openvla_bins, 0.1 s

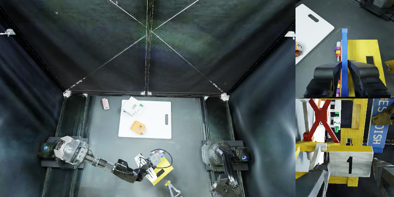R 121 490 1046, -61 -70 36, -3 -43 -90, 42. L 31 363 1042, 47 -1 88, 61 72 -32, 10. Camera 1254, 3 -42 -91

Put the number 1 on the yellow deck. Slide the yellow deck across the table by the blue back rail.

128 128 129 128 128 128 0 128 128 128 128 128 128 0
